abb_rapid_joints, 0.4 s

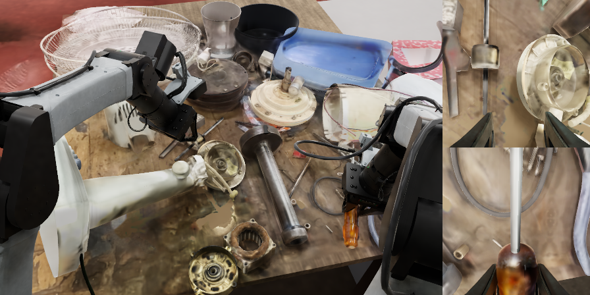R joints -24 98 65 -56 -9 -9, 285 -326 69, 8 14 -99, -25 -95 -16, 29. L joints -22 122 103 -48 14 11, 453 -2 119, 28 -38 -88, -62 -77 14, 38. Camera -99 -53 681, 67 -3 -74, -4 -100 0
T_ROB_R: MoveAbsJ [-23.6,98.0,65.4,-56.5,-9.3,-8.5], vmax, fine, tool0;
T_ROB_R: g_MoveTo 28.8;
T_ROB_L: MoveAbsJ [-22.5,121.6,103.5,-47.5,14.3,11.4], vmax, fine, tool0;
T_ROB_L: g_MoveTo 37.9;

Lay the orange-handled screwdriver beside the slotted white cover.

T_ROB_R: MoveAbsJ [-22.3,90.2,63.0,-57.3,-23.6,-2.5], vmax, fine, tool0;
T_ROB_R: g_MoveTo 0.3;
T_ROB_L: MoveAbsJ [-25.8,121.1,111.1,-57.4,17.8,8.4], vmax, fine, tool0;
T_ROB_L: g_MoveTo 38.3;
